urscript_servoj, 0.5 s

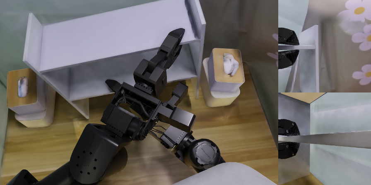R joints -4 -11 30 -102 -94 11 -10, 505 84 221, 74 66 -12, -1 -16 -99, 10. L joints -29 24 -56 -123 -58 30 -18, 509 -111 426, 77 -64 8, -1 -14 -99, 9. Camera 153 35 886, 42 -5 -91, -13 -99 0
servoj([-0.0766, -0.1941, 0.5274, -1.7858, -1.6461, 0.1943, -0.1807]) # right
rq_move(229) # right
servoj([-0.5086, 0.4170, -0.9708, -2.1515, -1.0198, 0.5199, -0.3197]) # left
rq_move(229) # left

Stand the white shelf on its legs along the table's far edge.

servoj([-0.1210, -0.2181, 0.5740, -1.5955, -1.7604, 0.1612, 0.0883]) # right
rq_move(255) # right
servoj([-0.5471, 0.3496, -1.0841, -1.9790, -1.1299, 0.5130, -0.3262]) # left
rq_move(255) # left
